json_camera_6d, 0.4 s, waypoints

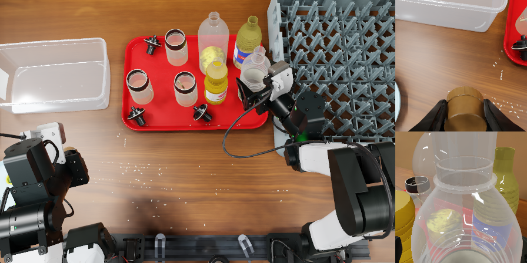R 142 -144 823, -51 -76 40, 86 -49 15, 94. L -280 53 720, -14 -35 93, 97 -24 6, 31. Camera 889, -2 -31 -95
{"right": {"position": [0.142, -0.144, 0.823], "rotation": [-0.082, -0.417, -0.905, 0.856, -0.494, 0.150], "gripper": 0.094}, "left": {"position": [-0.280, 0.053, 0.720], "rotation": [-0.199, -0.906, -0.374, 0.970, -0.236, 0.056], "gripper": 0.031}}

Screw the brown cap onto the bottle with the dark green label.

{"right": {"position": [0.143, -0.146, 0.822], "rotation": [-0.075, -0.417, -0.906, 0.860, -0.488, 0.153], "gripper": 0.094}, "left": {"position": [-0.279, 0.054, 0.720], "rotation": [-0.197, -0.907, -0.371, 0.972, -0.231, 0.050], "gripper": 0.000}}
